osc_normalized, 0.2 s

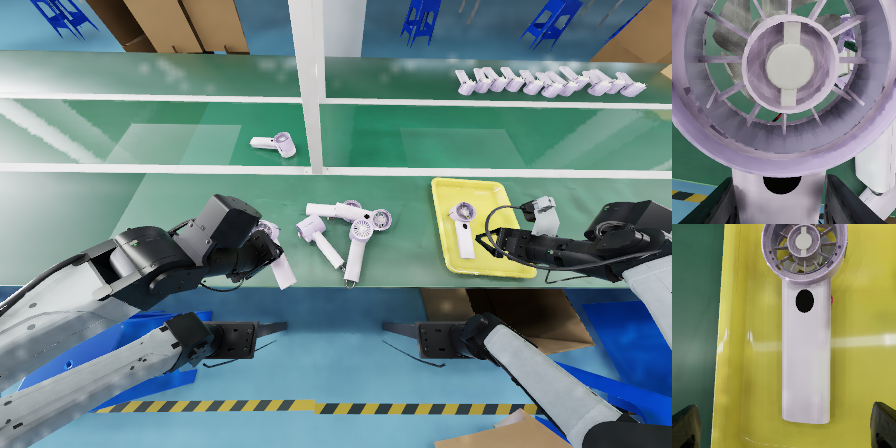R 226 -394 114, 53 16 -83, -2 -98 -20, 76. L 185 160 108, 31 -26 -91, 44 -82 38, 41. Camera 52 12 550, 44 -1 -90, 0 -100 2

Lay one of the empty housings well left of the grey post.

[0.000, 0.000, 0.000, 0.000, 0.000, 0.000, -0.56, 0.061, 0.169, -0.025, 0.080, 0.028, -0.070, 1.00]
